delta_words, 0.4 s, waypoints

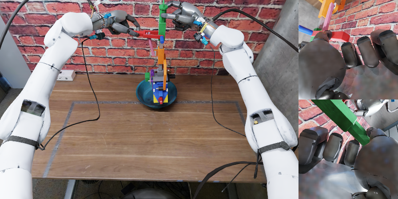R 54 321 736, -100 0 1, -1 -1 -100, 23, tips -19 -139 246, -17 -172 247, -3 -137 150, 18 -140 143, 34 -151 127. L -48 406 737, 72 69 2, -1 -1 100, 18, tips -43 152 235, -42 177 235, -19 146 142, 0 150 131, 19 159 122. Camera 890, 0 75 66, 100 0 0

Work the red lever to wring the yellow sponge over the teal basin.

R up 12 near 1 tipaway 1 tipleft 1 close 23t500500500i500500500m500500500 L right 4 down 39 away 1 tipnear 1 tipright 4 close 18i500500500
